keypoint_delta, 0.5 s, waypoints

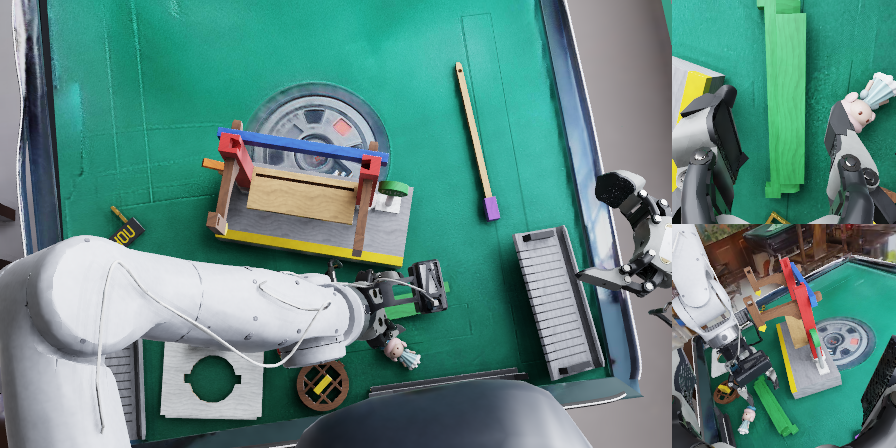R 279 811 144, -94 -1 35, 33 27 90, 120. L 84 1090 68, 48 87 13, 20 4 -98, 58. Camera 1147, 0 98 17, 100 0 0

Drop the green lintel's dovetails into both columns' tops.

R500500500498499496502501504 L522541506500499503502501494
